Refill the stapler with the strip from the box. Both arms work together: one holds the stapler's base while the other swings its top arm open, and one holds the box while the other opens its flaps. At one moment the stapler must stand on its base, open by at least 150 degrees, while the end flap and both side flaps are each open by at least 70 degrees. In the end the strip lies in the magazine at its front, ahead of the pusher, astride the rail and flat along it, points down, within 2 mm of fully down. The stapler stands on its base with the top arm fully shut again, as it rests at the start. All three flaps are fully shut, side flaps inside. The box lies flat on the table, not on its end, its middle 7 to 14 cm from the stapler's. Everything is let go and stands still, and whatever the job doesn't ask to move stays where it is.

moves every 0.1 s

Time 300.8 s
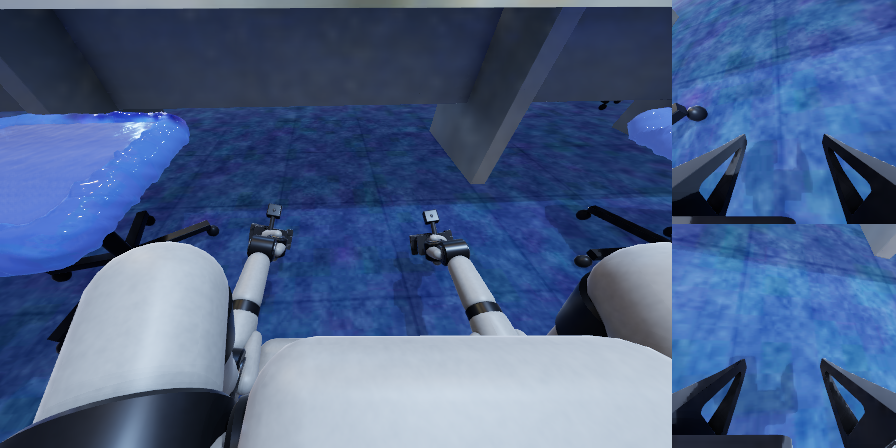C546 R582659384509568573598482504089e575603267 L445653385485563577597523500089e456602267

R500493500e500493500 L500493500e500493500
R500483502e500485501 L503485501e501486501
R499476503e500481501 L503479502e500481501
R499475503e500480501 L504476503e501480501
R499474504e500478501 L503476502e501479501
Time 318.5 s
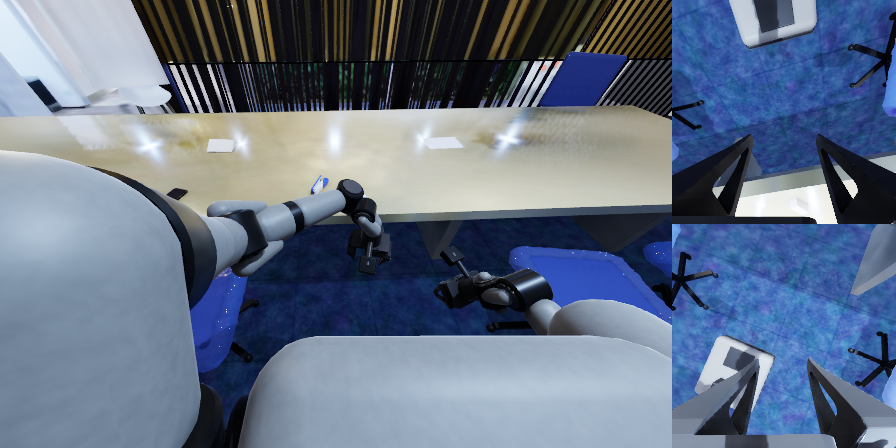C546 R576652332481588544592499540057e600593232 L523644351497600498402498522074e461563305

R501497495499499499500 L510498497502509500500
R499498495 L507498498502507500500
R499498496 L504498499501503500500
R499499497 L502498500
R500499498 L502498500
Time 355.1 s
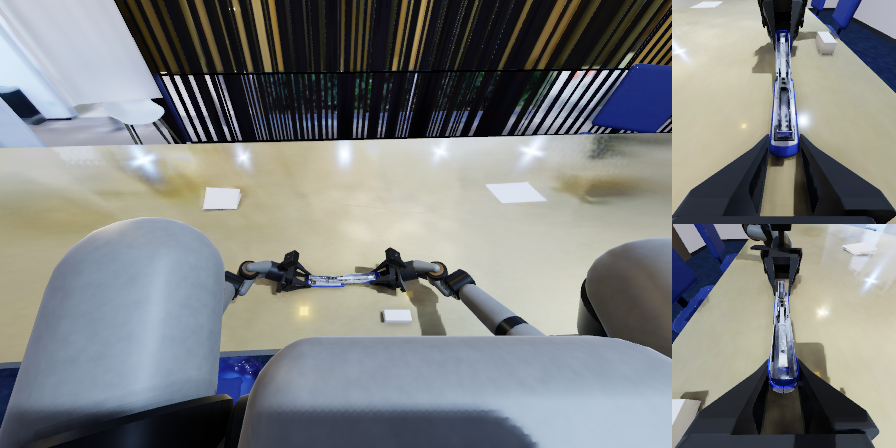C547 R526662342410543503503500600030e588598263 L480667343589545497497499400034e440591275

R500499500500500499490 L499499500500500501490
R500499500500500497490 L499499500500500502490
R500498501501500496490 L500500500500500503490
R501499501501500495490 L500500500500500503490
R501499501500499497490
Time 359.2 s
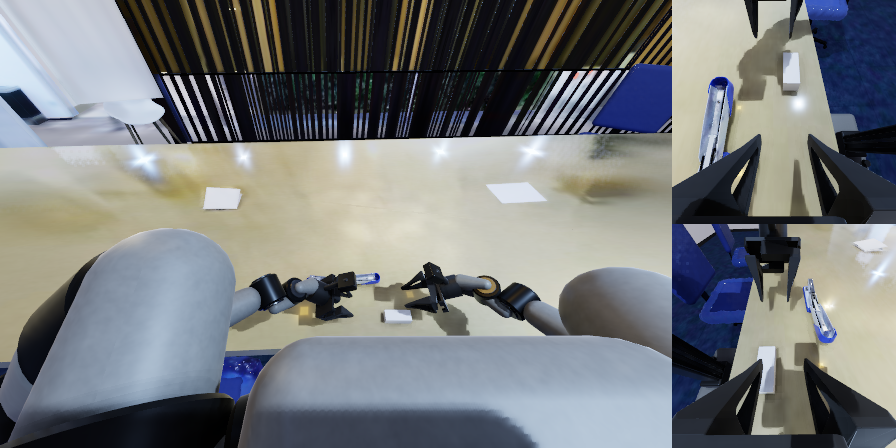C547 R547651320412548501501500600049e611582245 L512656317574567499500498400054e422579260

R514505486500499501500 L537499496
R510504489 L530496497501500500500
R510504490 L521499500502500502500
R509503491 L519500499
R509504491 L519499499501500501500
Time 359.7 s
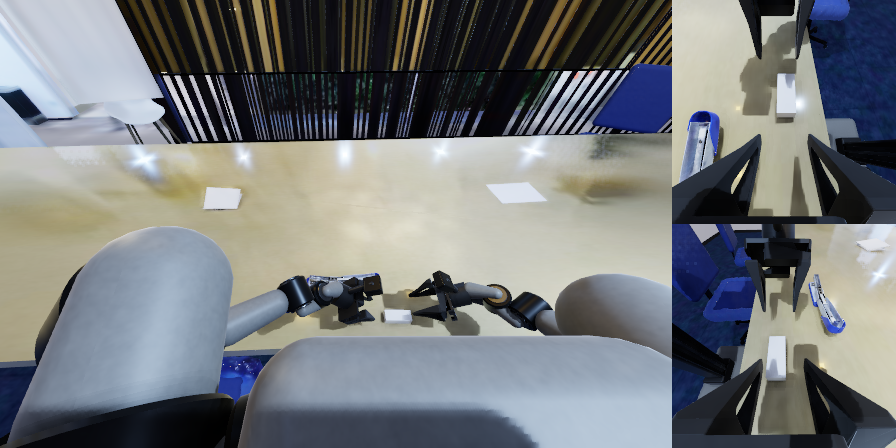C547 R551652315412547500500500600049e613580243 L526656314573568498499498400054e428585262

R507503492 L515499500
R506502494 L511500501501499502500
R505501496 L509501501
R505501496 L507501501
R505501496 L506501501
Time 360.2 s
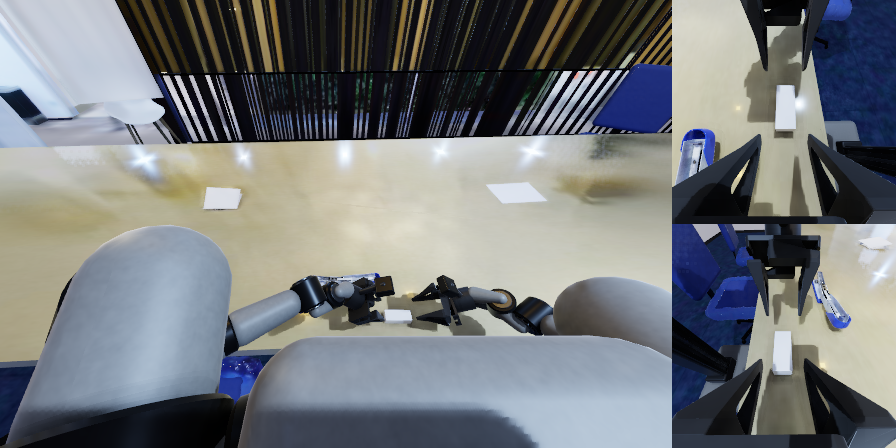C547 R553654313412547500500501600049e614580242 L532656314572569499500498400054e432588263

R505501496 L506501500
R505501496 L507501499501500502500
R504500498 L505501500
R502500498 L501500502
R501499499 L498501503
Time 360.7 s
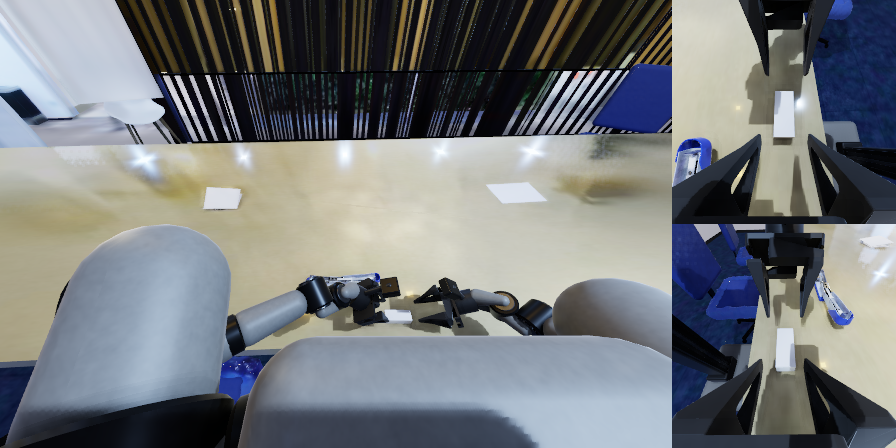C547 R554654312412547500500501600049e614579242 L534656313572570499500499400054e433589264

R502499499 L498501502e501502497
R502499499 L498501502
hold
hold
hold
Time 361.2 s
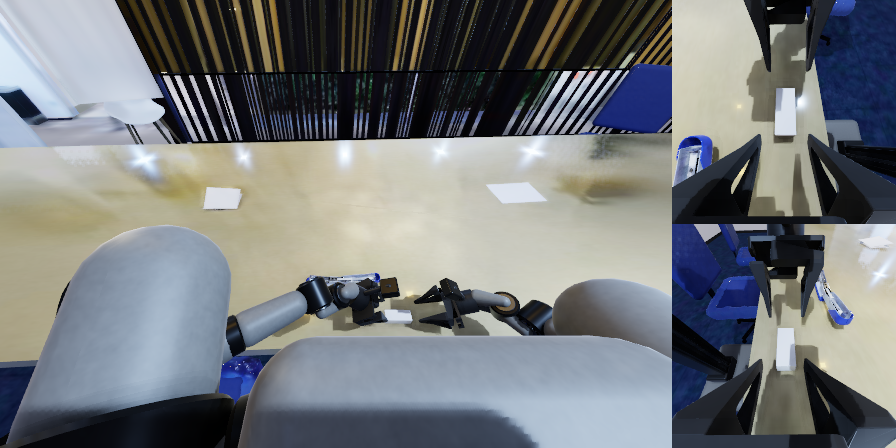C547 R554654312412547500500500600049e614579242 L534657314571571500500500400054e434590264

hold
hold
hold
hold
R497501499500499501491 L508507499
R494502499500499503491 L515514498
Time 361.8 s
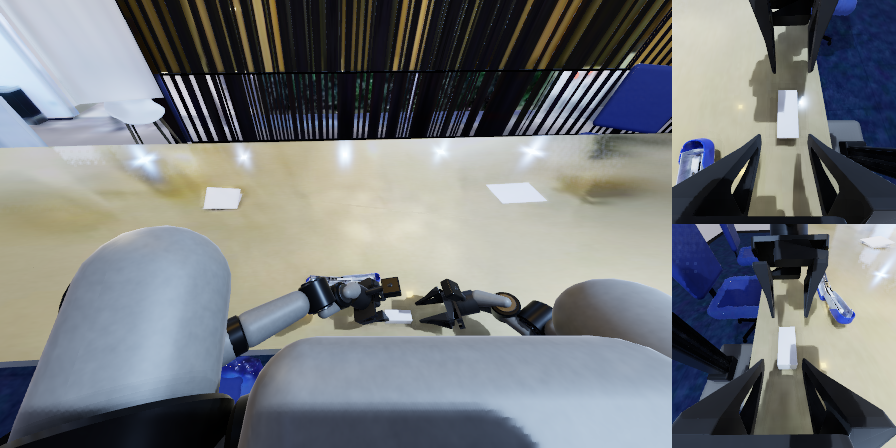C547 R555655311411546499500501600042e613580242 L535658315571571501500501400054e435591264

R492503500500500503495 L517516496499501500500
R492501500501501503500 L514512497
R491502499501500504500 L513508497
R491504499500500504500 L510508496
R489504498500500504500 L507508496
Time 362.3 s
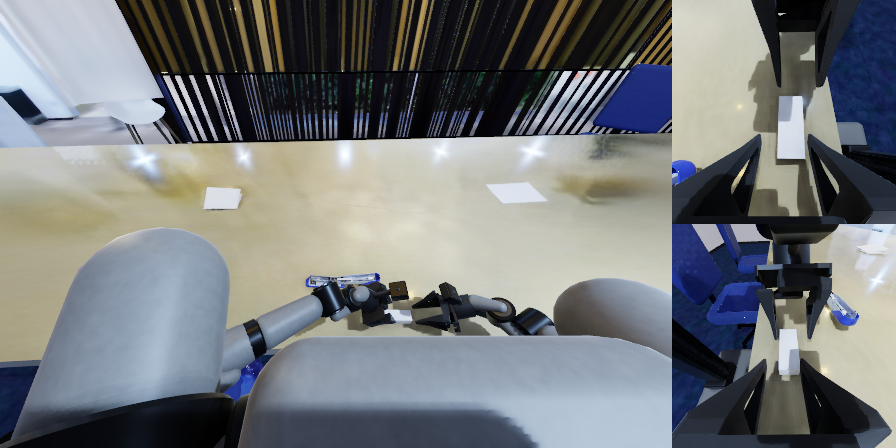C547 R552657311409541501501501600040e611584241 L541663315570571500500500400054e441595264

R491501499 L505506496
R492501499500500502500 L504505496
R491503498500500503500 L504505496
R490504498500500504500 L504505497
R491503499500499503500 L504504497
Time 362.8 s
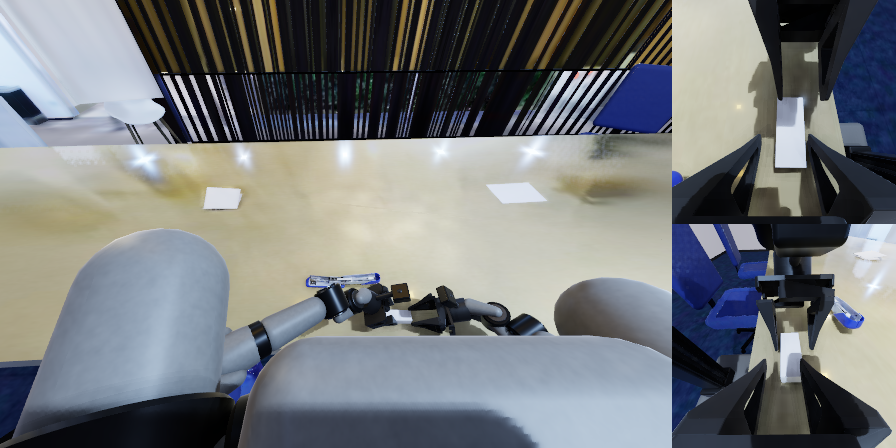C547 R550659310407537501502501600040e608587241 L542665315570571500500500400054e443596264

R493500500 L503502497
R496498502 L501501497
R497498502 L501501497
R496498501 L501501497
R496498501 L500501498
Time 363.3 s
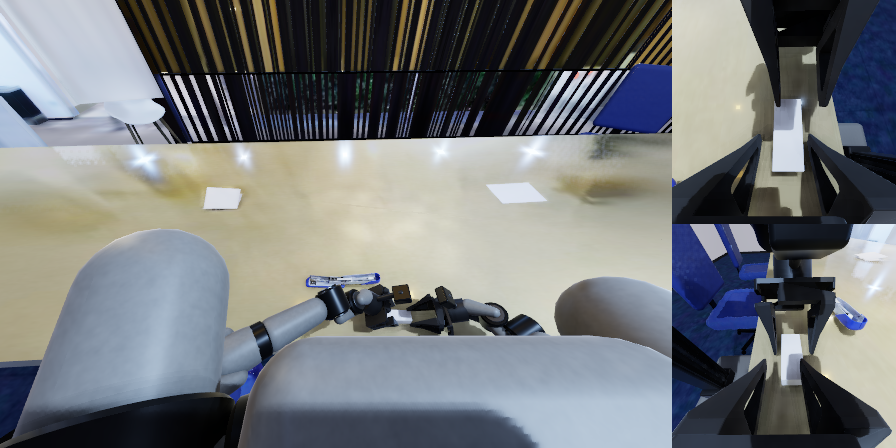C547 R549659310407537501501501600040e607588241 L543666314570571499500500400054e444596264

R497498500
hold
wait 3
L500500500500501500492
L500500500500500500492
L500499500500500500485
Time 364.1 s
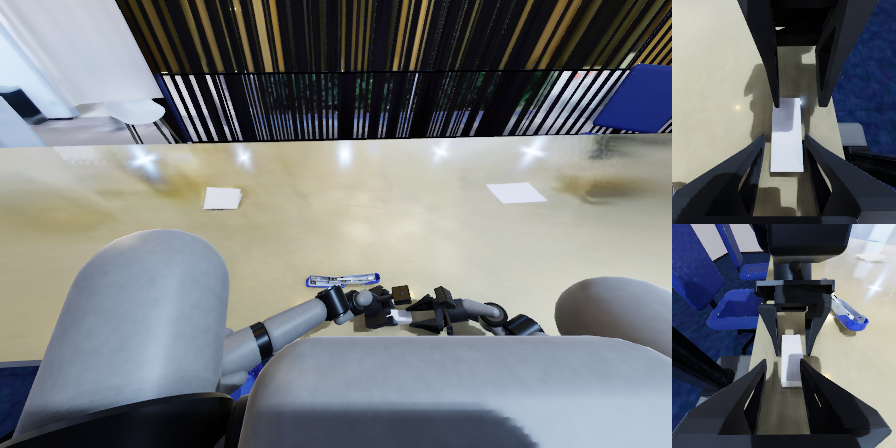C547 R549659310407537500501501600040e607588241 L543666314570571499499499400043e444596264

L500498500500500500485
L500499500500500500485
L500499500500500500485
L500499500500500500485
L500499500500500500492
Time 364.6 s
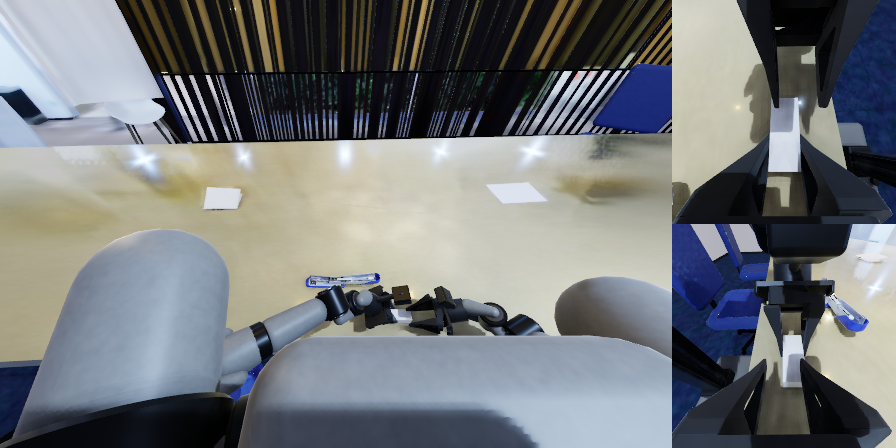C547 R549659310407536500501501600040e608588241 L543666314570571499499499400031e443596264

L500499500500500500492
L500499500500500500492
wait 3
R500491501500500501500 L500490500
R499482501501500502500 L500482500
R500478501501500502500 L501477500
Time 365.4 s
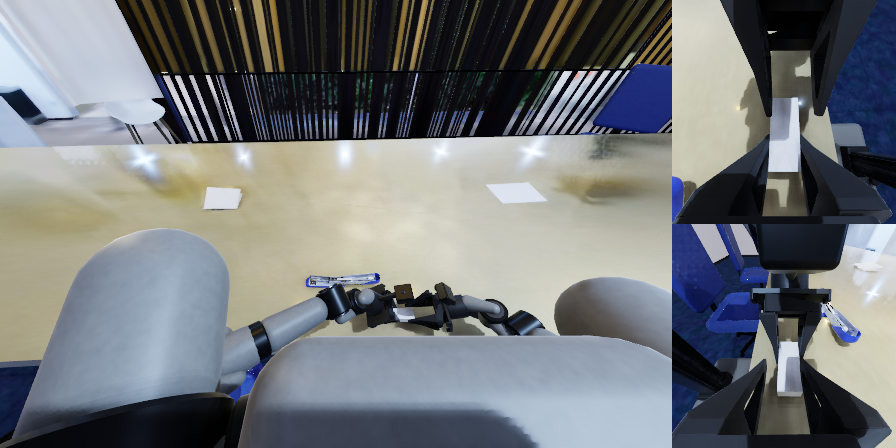C547 R547653311406534500500498600040e609586241 L543662313571571499499500400031e442596264

R502480499499500502500 L499478501
R503480499 L499477501
R503479501500501501500 L499478499
R503488500 L499487499
R503498499 L500496499
